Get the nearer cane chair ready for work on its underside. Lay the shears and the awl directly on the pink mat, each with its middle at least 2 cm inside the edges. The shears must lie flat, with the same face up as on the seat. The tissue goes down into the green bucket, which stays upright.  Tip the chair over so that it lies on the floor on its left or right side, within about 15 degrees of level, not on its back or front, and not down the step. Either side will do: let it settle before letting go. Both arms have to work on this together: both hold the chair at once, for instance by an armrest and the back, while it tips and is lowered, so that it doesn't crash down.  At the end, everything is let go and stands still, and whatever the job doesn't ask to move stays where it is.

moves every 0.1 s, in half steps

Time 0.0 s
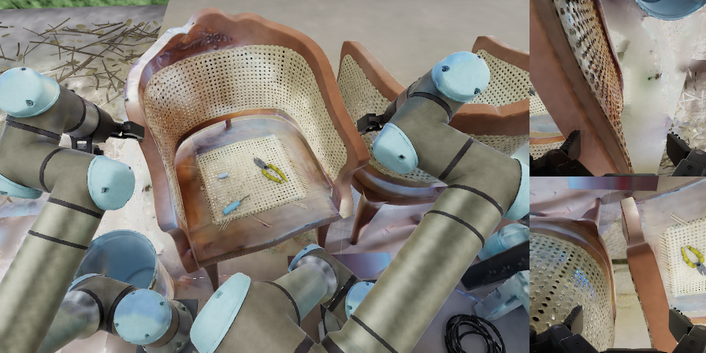C557 R570643378497588547400499495087 L408643374500587548400500498088

R487496504496496503500
R473494509493494505500
R438484520486484511500
R412478526479476514500
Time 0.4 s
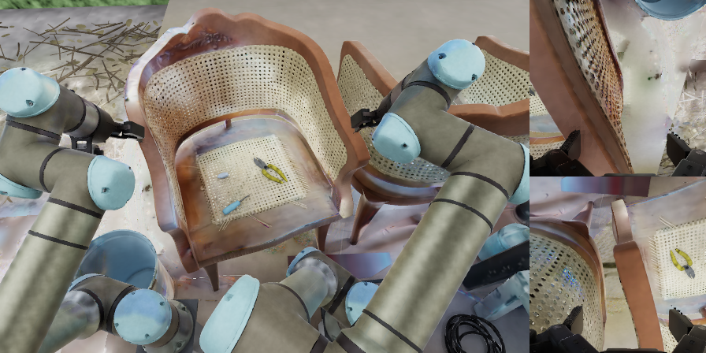C557 R563642380490591541401494489087 L408643374500587548400500498088

R373472540470462514500
R353472548463456510500
R339488558458452503500
R342506562456452498500
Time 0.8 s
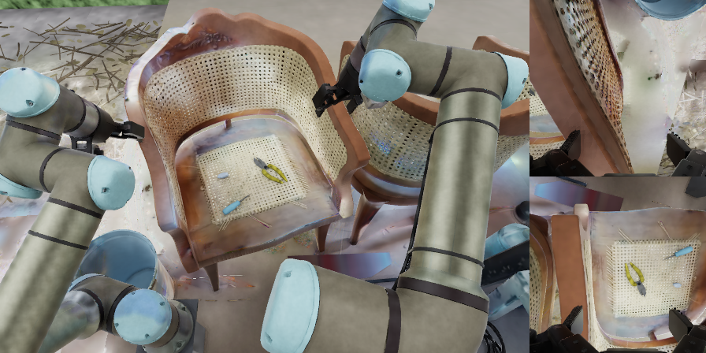C557 R537638389478596514408484465087 L408643374500587548400500498088

R354548564454456489500
R367574566451458481500
R384606566454464472500
R396616565458464467500
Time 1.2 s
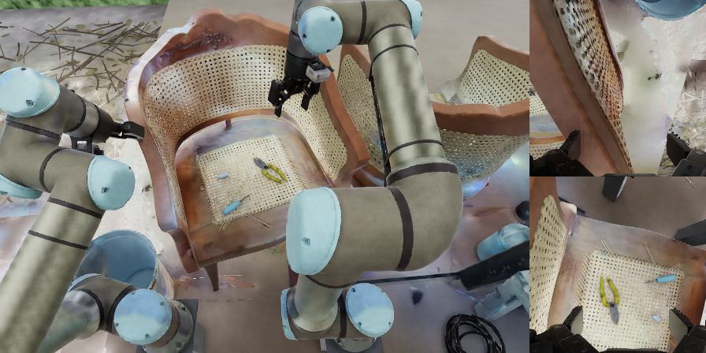C557 R513652401491598481417482448087 L408643374500587548400500498088

R409632559465468464500
R414636557470468462500
R424646551477470461500
R429648549480470460500
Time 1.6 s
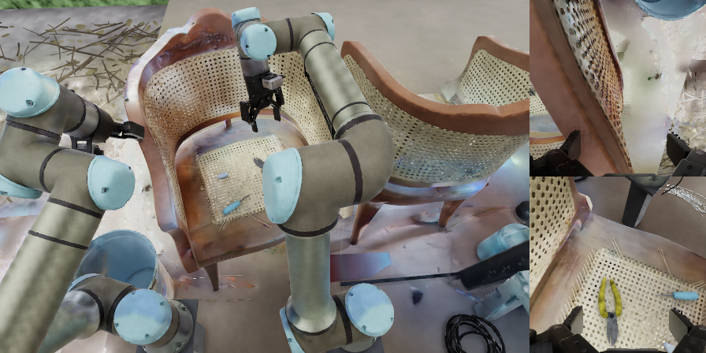C557 R499674411516592465424489436087 L408643374500587548400500498088

R445656537486472461500
R454660528490472463500
R489642503494480477500
R512622486494488486500
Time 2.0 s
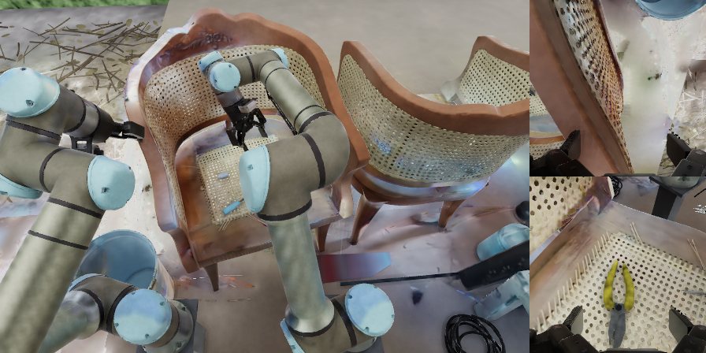C557 R492705415542583463435499424087 L408643374500587548400500498088

R527578478498496495500
R522548484
R512518490
R506506497
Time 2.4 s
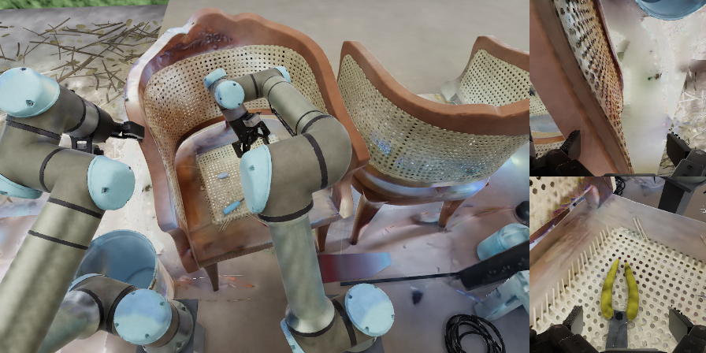C557 R495714412544582463436500423087 L408643374500587548400500498088

hold
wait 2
R506506497
R512516495
R523538485
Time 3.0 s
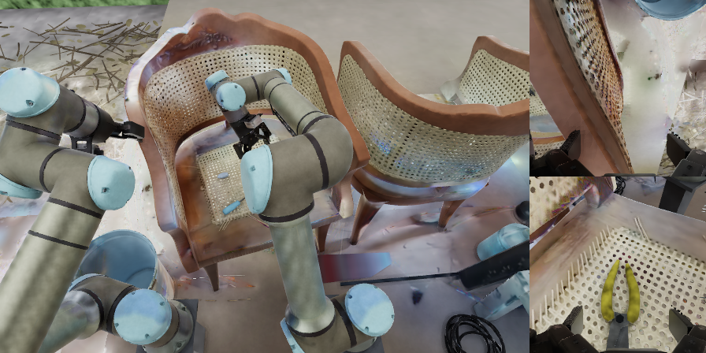C557 R496716411544582464436500423087 L408643374500587548400500498088

R533552479
R533554476
R526544480
R516532486
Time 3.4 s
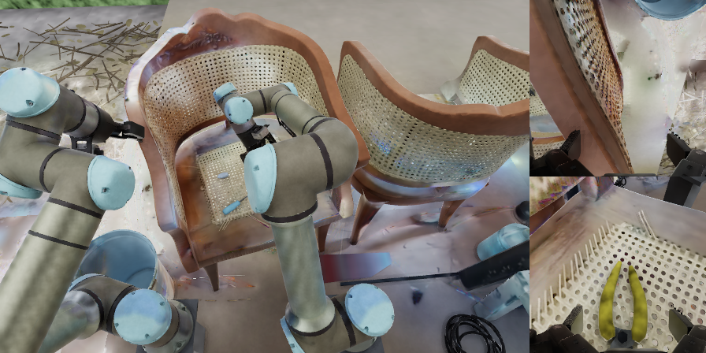C557 R502725408544582464436500423087 L408643374500587548400500498088

R515524488
R512520490
R512520490
R506512497500498500460
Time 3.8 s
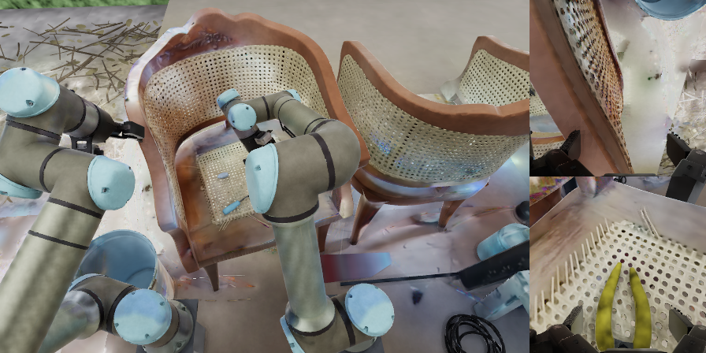C557 R504729406544582464436500423087 L408643374500587548400500498088

R503502499500498500460
R499496502500500500460
R497496501500500500460
R497498501500500500460
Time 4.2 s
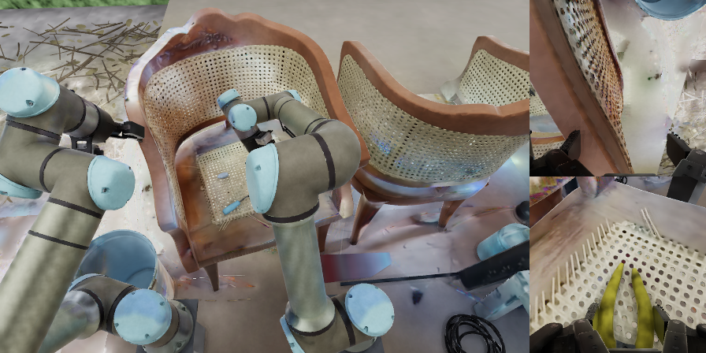C557 R504728406545582464437500423059 L408643374500587548400500498088

R497500501500500500460
R497500501500500500460
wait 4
R500488500 L509494505501508503500
R500476500 L516486508500514504500
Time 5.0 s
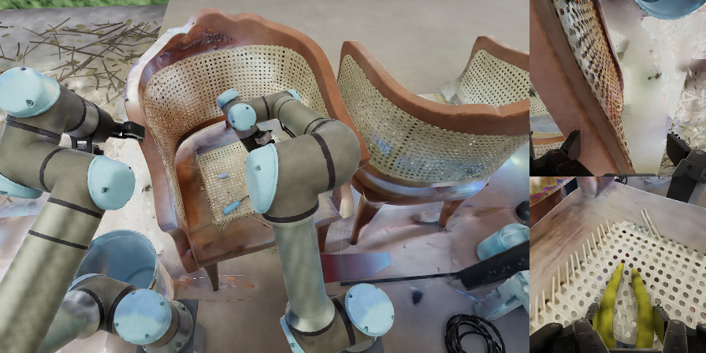C557 R504728406545582464437500423059 L408642375500587549400500501088

R500454500 L541470521499534511500
R499438502 L559458530499548515500
R507412495500506504490 L588460548497570523500
R514394489501510507490 L604468556495580527500
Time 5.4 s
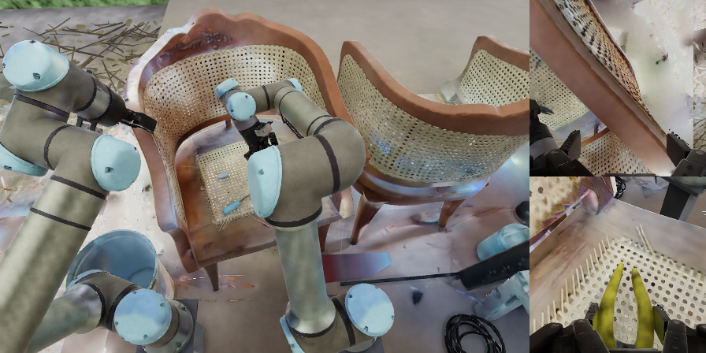C557 R504718406544582463436500423059 L417636379505588547404491527088

R550396452505530516490 L619510566486584531500
R576410418510546523490 L621544567480582535500
R598450377515552519490 L614594563471572534488
R592482367517546511490 L603616558469564534488
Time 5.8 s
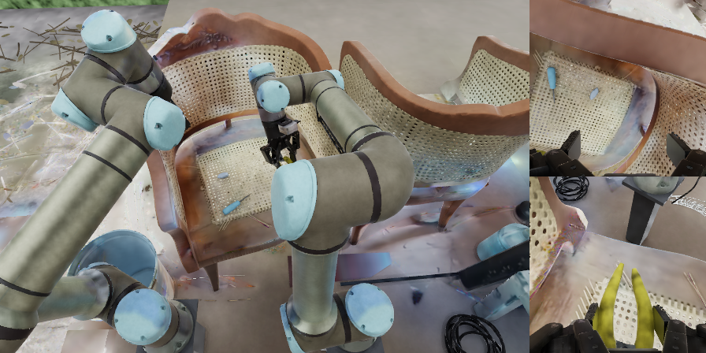C557 R515702393524588459420494440059 L439642391507594533434480572087

R591522360518540496490 L587640550466552530481
R591540365518540491490 L576646544467546528492
R593562373518540482490 L564656538468538526485
R595572378517542480490 L558660532469534525492
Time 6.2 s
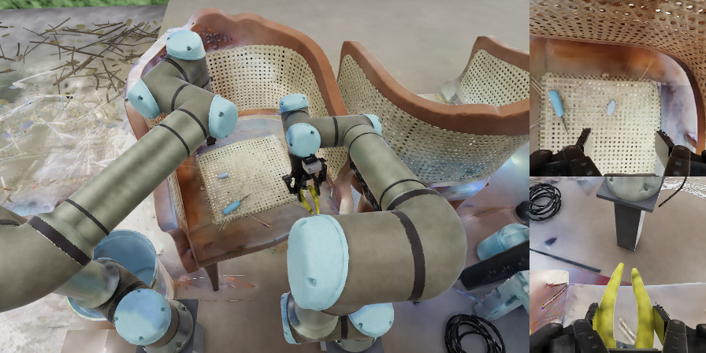C557 R532708368519591464408504462059 L453669400496599511462488592068

R597584386517546473490 L548664525473530522485
R598588389516550470490 L540666519476526521491
R602592395514558464490 L521648511484518514492
R604592399515564463490 L506628505491510509500
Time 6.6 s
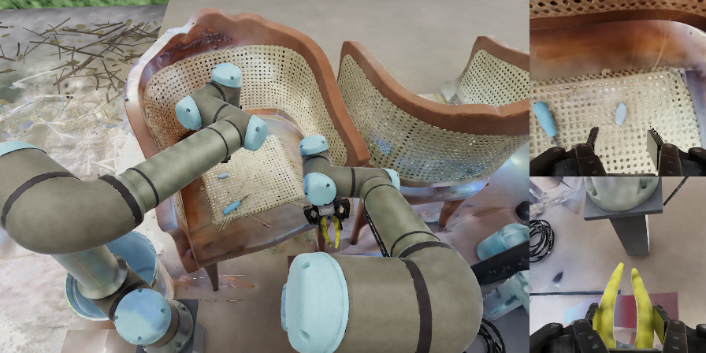C557 R552726345526590466404527499059 L461701404484599497479499598052

R603586409517572459490 L496586500
R601578415519576458490 L492558498
R595568430520582461490 L496524500
R590564439522582466490 L496510500
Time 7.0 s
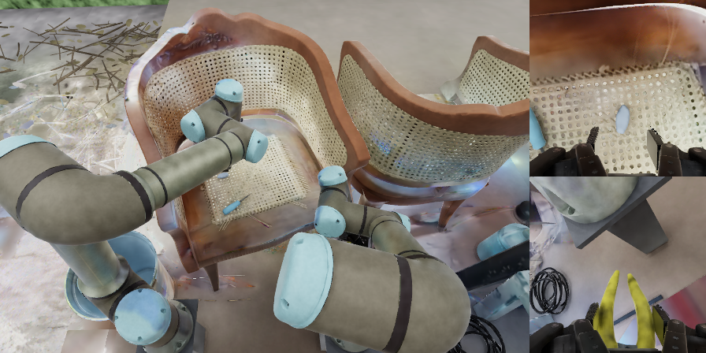C557 R570740331531588463425546547058 L460711403483598497480500598052

R583558457522584471490
R578556466520586474490
R575556481518588482490
R574560489517590489490
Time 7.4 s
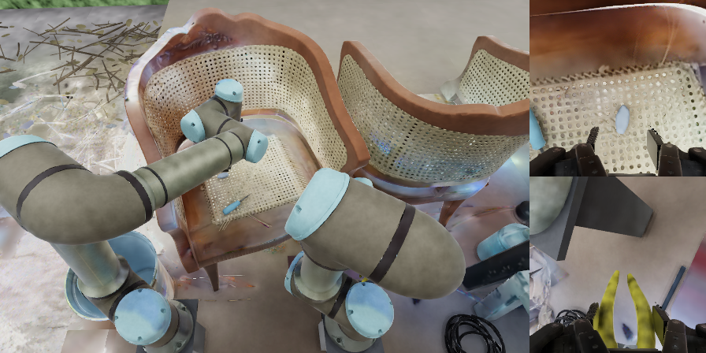C557 R584751325522589459469546583058 L460711403483598497480500598052

R566574503520588497490
R561584513524588501490
R542602533530584511490
R528610546536582521490
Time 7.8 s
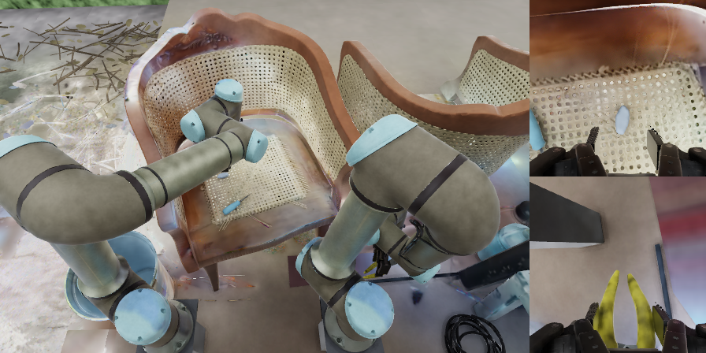C557 R594767329498595468517531593058 L460711403483598497480500598052

R497616566544572532490
R481616580550566537490
R455608596557556543490
R447602603559550547490
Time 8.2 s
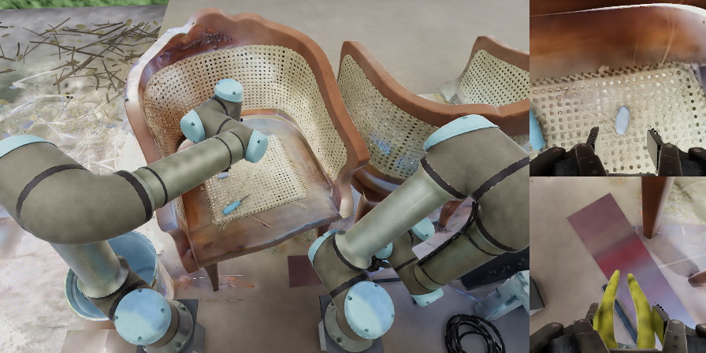C557 R590788344468594507550510586058 L460711403483598497480500598052

R446594591552536538490
R456594576542528531490
R472590544525514517490
R486590522513508509490
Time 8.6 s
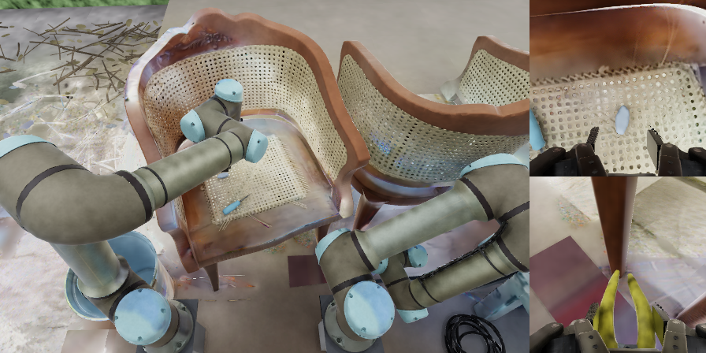C557 R582803357455583534562501578058 L460711403483598497480500598052

R497566505
R499546502
R502518501
R500508500
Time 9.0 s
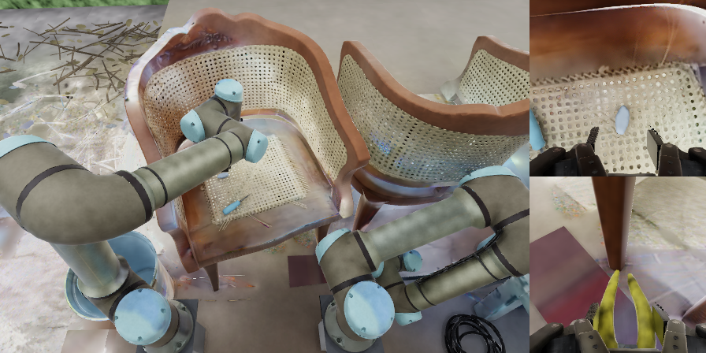C557 R582813357455582536562500578058 L460711403483598497480500598052

hold
hold
R500510500 L500510500500506500500
R501520498 L498518499500514500500
R501546498 L494546499500524500500
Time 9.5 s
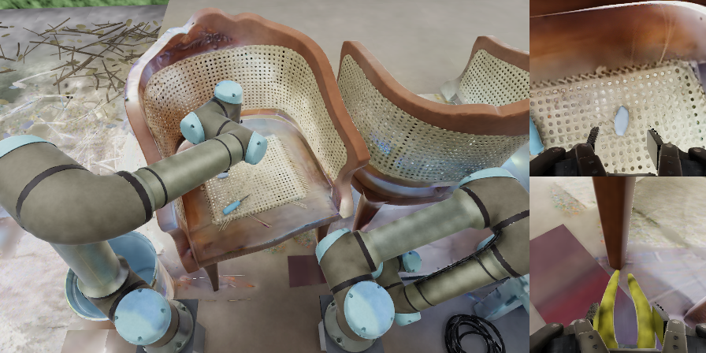C557 R582815357455582536562500578058 L459713404483598498485500599052

R503562499 L490568497500530500500
R500564500 L490574497499520502500
R500552500 L490562497499508502500
R500536500 L494544499
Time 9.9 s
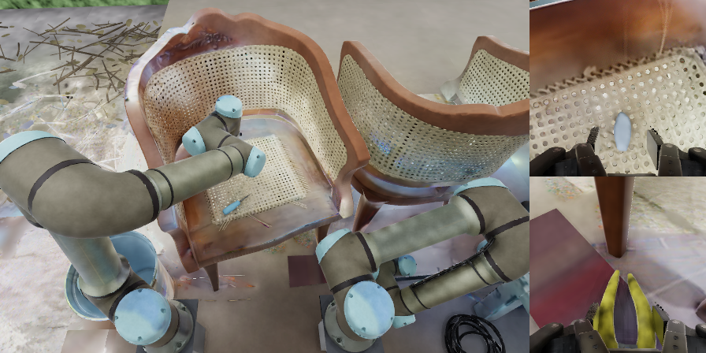C557 R582826357455582536562500578058 L458724403482598500496500600052

R500530500 L494536499
R500524500 L496528500
R500524500 L494528499
R500514500500500500518 L496518498498500499460
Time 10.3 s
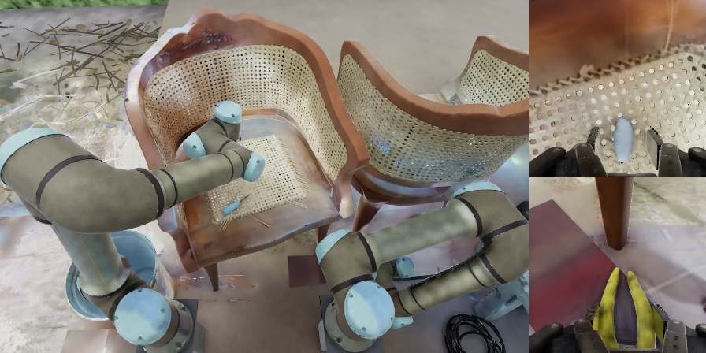C557 R582830357455582536563500578058 L457729403482598500496500600052

R500504500500500500518 L498508499498500499460
R500498500500500500518 L501500498498500499460
R500496500500500500514 L501500498500500500464
L501500498500500500479
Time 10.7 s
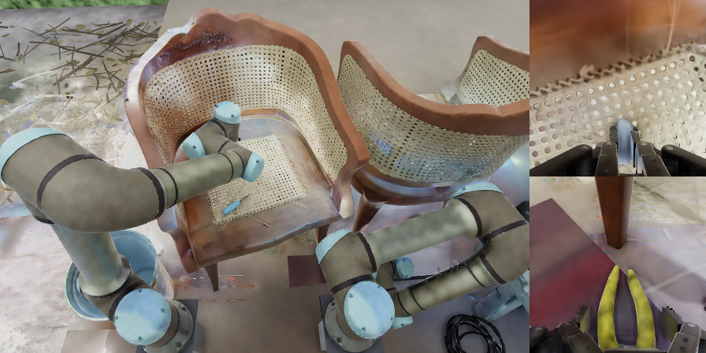C557 R582830357455582536563500578076 L457729403483598499496500600014

L500500500500500500486
L502500501500500500486
L502502501500500500486
L501502498
hold
R500486500 L501490498
R500474500 L500478500
R500452500 L502456501
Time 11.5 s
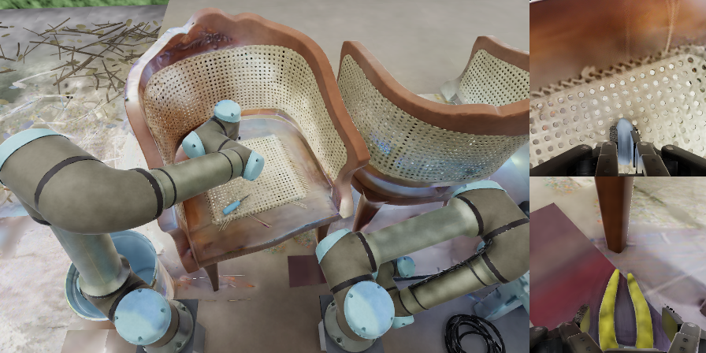C557 R582827357455582536563500578076 L457727403482598499496501600014

R500440500 L502442501
R501404498 L497414501
R501380498497500501500 L494396503503498499490
R504358493493498501500 L481368506506486492490
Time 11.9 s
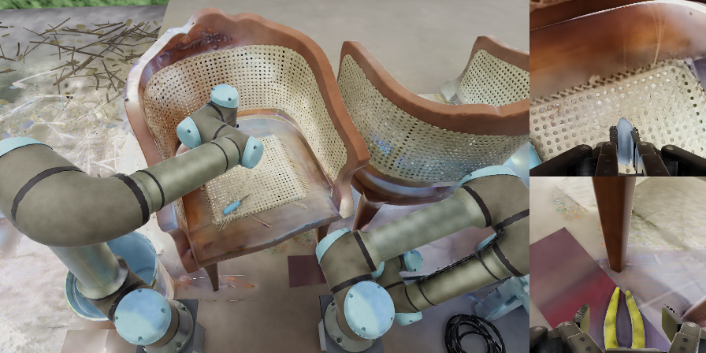C557 R582809357455582535562501578076 L456711403483599499495500600014

R506356488487498500500 L469352507511476488490
R507362481481496497500 L464336495510466480490
R506372476477496497500 L469334486510462476490
R502382470473494495500 L470336471509456471490
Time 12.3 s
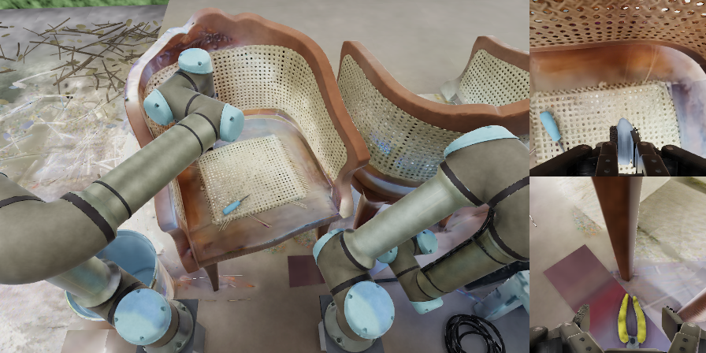C557 R583787354455585526561508579076 L451686403493600503477496597014

R501382464471494494500 L472338463509450466490
R494378459470490489500 L468342449506444463490
R491374457467488485500 L464344443504440462490
R475366453468482479495 L453354430500432462490
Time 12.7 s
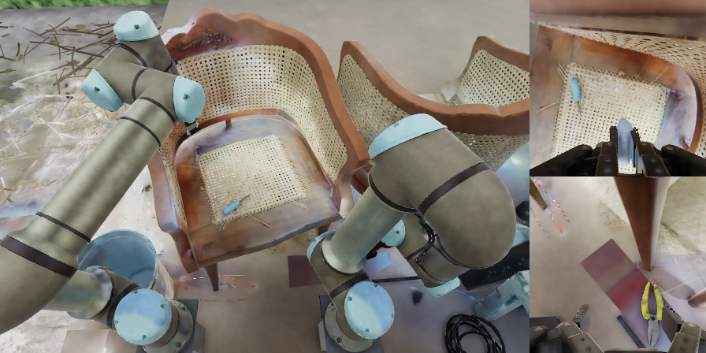C557 R581762346460592503557522579076 L445654393516598509441502581014

R464362452471480478495 L448362423496426460490
R439360453479470476492 L435390417490420463490
R424362456484462474500 L431412417486418466490
R399370473496452478494 L423450419478416473490
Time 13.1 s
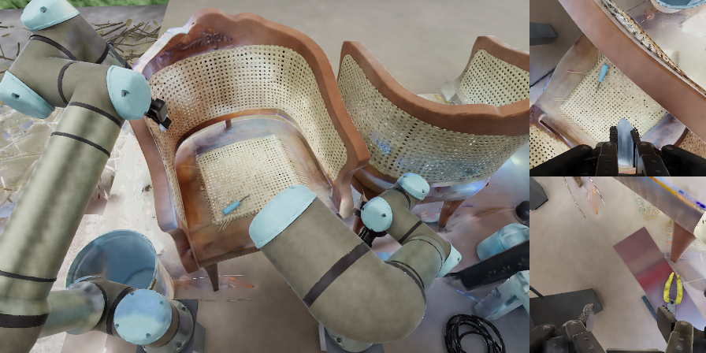C557 R569736337476596484544525586068 L433634378532594515412523542014

R388376489506448485500 L419472422475416478490
R375388516515444497494 L414504426470416484490
R369396531520442506500 L413520428468416488490
R365406552519442516494 L414542431464416491490
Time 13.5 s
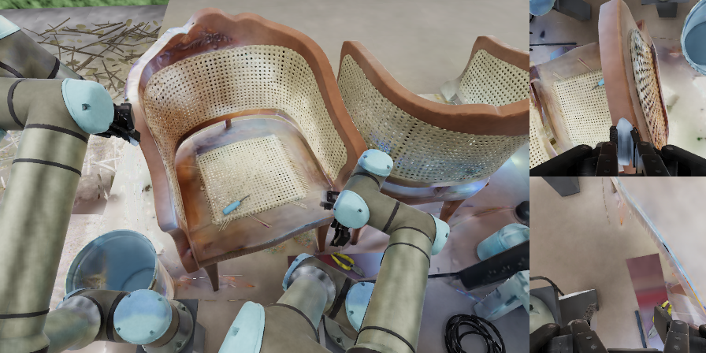C557 R549718339483597485516518597062 L420634367533593516407535493014

R365410561513444523500 L415552433463418492490
R363420573508446524494 L417566434463418494490
R363428577505448525500 L417574434462418496490
R359444585503450524495 L420584433461418498490
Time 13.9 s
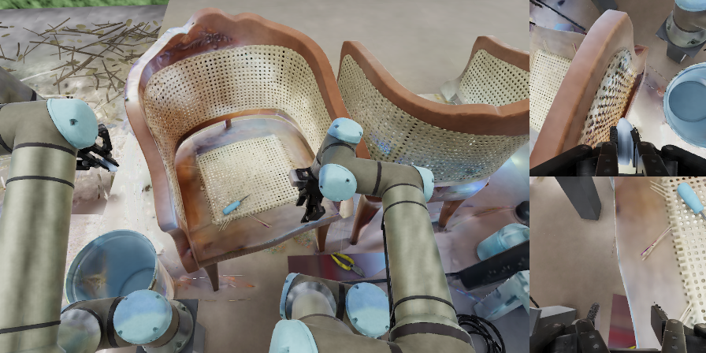C557 R521702353473595484475510596056 L403647353530595509430528434014

R360452587501452523500 L420588433462418500490
R355470589501454519500 L421594432461418502490
R353480588502456517500 L420598429460418504490
R350508580504460513500 L422606425461418507490
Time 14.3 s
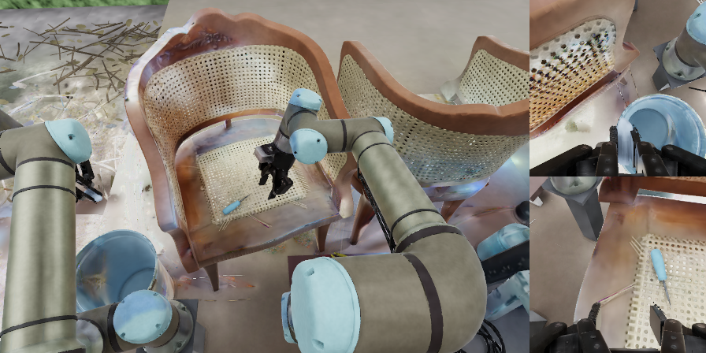C557 R494697368467591476448504585054 L388664341526597499473507404014

R352526572503464511500 L422612424461418507490
R383558538503476506500 L424618420461418509490
R415576512503486504500 L424622416461420509490
R457570491 L430626414464422513490
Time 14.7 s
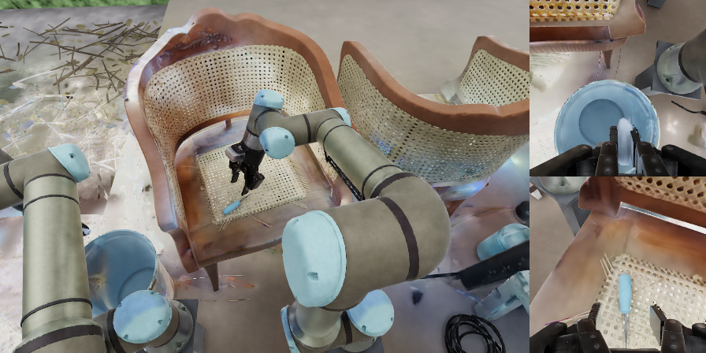C557 R475706375467591473436500577054 L374686326523597488525482405014

R475550492 L432628413465424516490
R492522494 L441628418469432516490
R495512497 L448628423474440516490
R500502500 L468612449484462510490
